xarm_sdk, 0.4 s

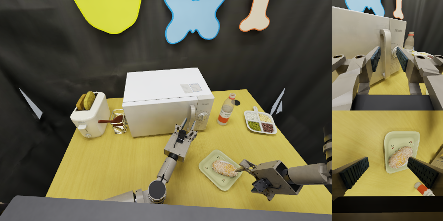R 289 -275 91, 26 22 -94, 72 60 34, 76. L 499 -70 174, 92 -39 -2, -39 -92 0, 34. Base. Head 3 45. Camera 75 6 673, 70 5 -71, 5 -100 -2
right.set_servo_cartesian([289.4, -275.0, 91.2, 160.0, -0.1, 129.6])
right.set_gripper_position(849)
left.set_servo_cartesian([498.6, -69.7, 174.5, -179.7, -89.0, -23.0])
left.set_gripper_position(382)
base.move(0.0, 0.0, 0.0)
head.move(3.1, 44.7)

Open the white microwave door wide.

right.set_servo_cartesian([288.9, -274.7, 91.1, 160.1, -0.1, 129.7])
left.set_servo_cartesian([521.0, -75.8, 174.0, -179.0, -89.0, -23.5])
left.set_gripper_position(383)
base.move(0.0, -0.2, 0.0)
head.move(3.0, 44.6)
